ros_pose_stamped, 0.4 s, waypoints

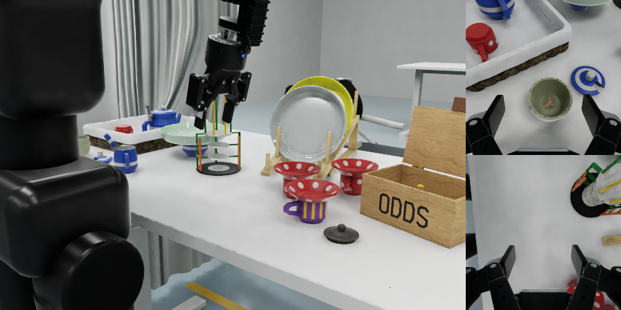R 305 -59 139, 0 26 -97, 100 0 0, 75. L 267 410 72, 71 -39 -58, -49 -87 0, 87. Camera -315 -654 304, 73 64 -26, 66 -75 0
right_pose: {position: {x: 0.3051, y: -0.0587, z: 0.1393}, orientation: {x: -0.703, y: -0.700, z: -0.092, w: 0.093}}
right_gripper: {position: 0.0747}
left_pose: {position: {x: 0.2671, y: 0.4097, z: 0.0718}, orientation: {x: 0.861, y: -0.223, z: 0.442, w: 0.113}}
left_gripper: {position: 0.0866}

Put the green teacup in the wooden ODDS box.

right_pose: {position: {x: 0.3051, y: -0.0586, z: 0.1393}, orientation: {x: -0.702, y: -0.700, z: -0.092, w: 0.092}}
right_gripper: {position: 0.0763}
left_pose: {position: {x: 0.2492, y: 0.4119, z: 0.0642}, orientation: {x: 0.856, y: -0.230, z: 0.446, w: 0.123}}
left_gripper: {position: 0.0873}
